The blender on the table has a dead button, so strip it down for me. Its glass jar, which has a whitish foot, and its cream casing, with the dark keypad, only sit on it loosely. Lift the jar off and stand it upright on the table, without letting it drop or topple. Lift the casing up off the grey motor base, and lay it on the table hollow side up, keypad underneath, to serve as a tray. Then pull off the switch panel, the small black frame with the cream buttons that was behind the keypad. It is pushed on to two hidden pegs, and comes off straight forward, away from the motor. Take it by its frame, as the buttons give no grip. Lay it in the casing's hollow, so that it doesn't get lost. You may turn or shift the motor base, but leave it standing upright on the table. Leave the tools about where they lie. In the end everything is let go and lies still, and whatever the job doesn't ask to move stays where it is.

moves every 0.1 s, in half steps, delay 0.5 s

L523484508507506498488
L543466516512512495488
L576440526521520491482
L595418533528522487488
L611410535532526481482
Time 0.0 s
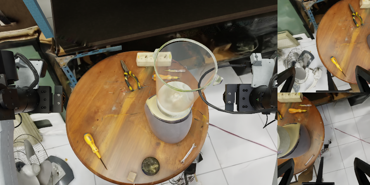C564 R568644310498589546600503500098 L432645313501589545600500498098

L616410537532528480487
L618410539531528477482
L622408538529530477488
L625408537529532475484
L628410532529534477489
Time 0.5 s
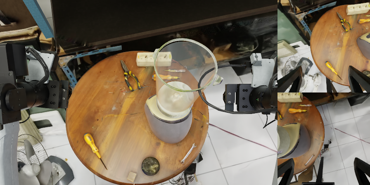C564 R568644310498589546600503500098 L446635317510583554599498484070

L616424524526532480494
L603432519524528481500
L591440516521526485500
L567450512518518488500
L569452512518520488500
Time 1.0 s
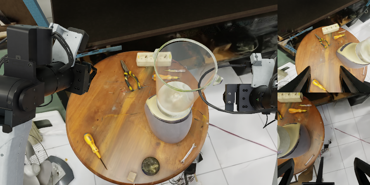C564 R568644310498589546600503500098 L471619324533570563592492461042

L574454511518522488500
L586448512518524486500
L593454514519526484500
L591462516518524486500
L577468512516522488500
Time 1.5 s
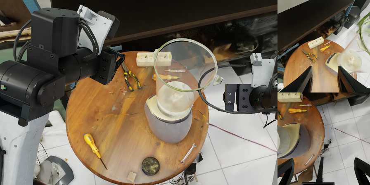C564 R568644310498589546600503500098 L487611327547561563584491446042

L569472514514518487500
L557476513514516487500
L551482509511514489500
L547486510509512490500
L537490508508510492500
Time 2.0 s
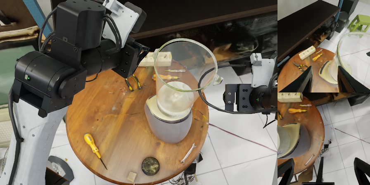C564 R568644310498589546600503500098 L504607329559554560575491434042

L531496508506508493500
L525502507505508495500
L522500502506508493500
L521498499506508493500
L520490495508506492500
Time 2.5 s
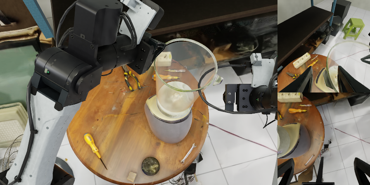C564 R568644310498589546600503500098 L511606331565549558570491429042

L515474490511506490500
L511466489513506491500
L505462489513504491500
L505466489510504492500
L504470486508504492500
